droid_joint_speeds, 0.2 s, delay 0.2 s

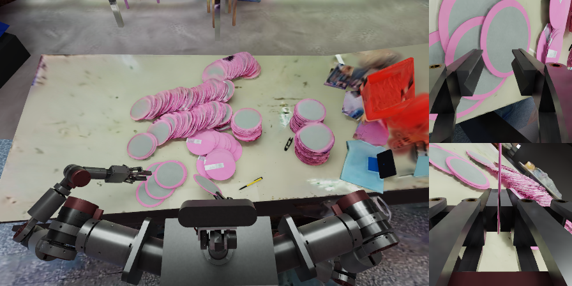R joints 87 -91 -139 -99 -61 31 28, 255 -3 121, 78 59 -22, 60 -58 56, 2. L joints 85 47 -78 -102 -74 58 -49, 378 351 88, 26 -64 -72, 28 -67 69, 33. Camera -160 1 1267, 52 1 -85, -2 -100 -2

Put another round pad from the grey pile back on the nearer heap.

[0.04, 0.08, 0.00, -0.14, 0.13, 0.15, 1.36, 1.00, 0.00, 0.00, 0.00, 0.00, 0.00, 0.00, 0.00, 0.59]
